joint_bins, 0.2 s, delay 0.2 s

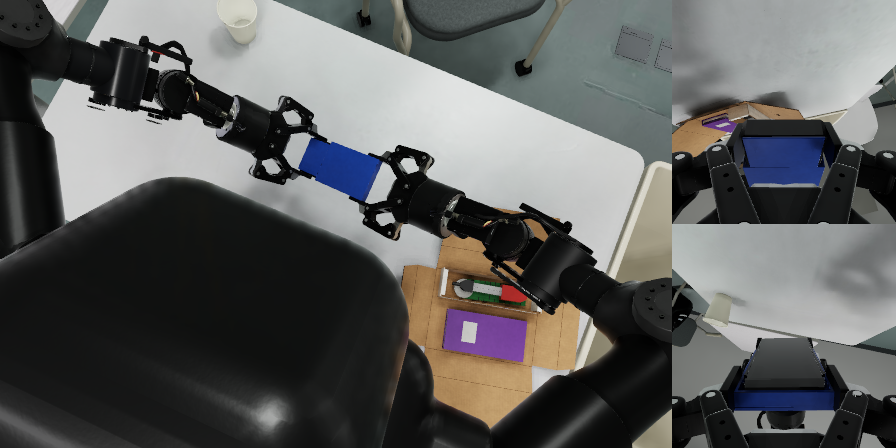R joints 67 -28 -19 84 -128 -20 10, 303 0 202, 9 87 -49, -98 -1 -21, 72. L joints -79 36 34 -91 127 19 -8, 310 94 158, 16 -77 -62, 98 3 22, 65. Camera 89 -55 1047, 15 7 -99, 44 -90 0

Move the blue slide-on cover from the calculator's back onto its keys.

128 127 128 128 128 128 128 253 129 128 128 132 128 131 126 144
